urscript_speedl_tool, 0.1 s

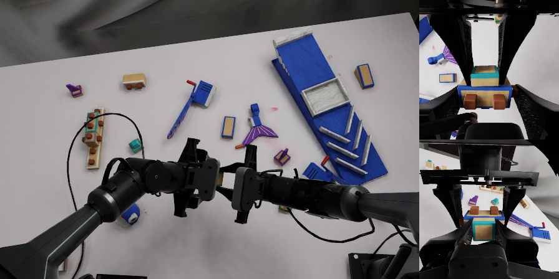R -53 699 224, -88 37 30, 18 -32 93, 31. L -82 715 230, 44 87 22, -21 33 -92, 74. Camera 843, -9 91 41, 99 10 0

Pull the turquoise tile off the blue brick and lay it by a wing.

speedl(in_tool([-0.010, -0.003, -0.012, -0.47, -0.02, 0.01]), a=5) # right
rq_move(255) # right
speedl(in_tool([-0.064, -0.007, 0.009, 0.02, -0.15, 0.06]), a=5) # left
rq_move(169) # left
